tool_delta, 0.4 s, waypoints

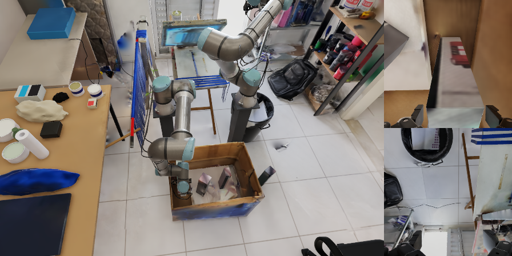R 395 693 1467, -4 88 48, -100 1 -9, 88. L -82 1618 727, -9 84 54, -99 -3 -12, 87. Camera 1119, 0 79 61, 100 0 0

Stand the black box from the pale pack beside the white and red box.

L486495469500500500501
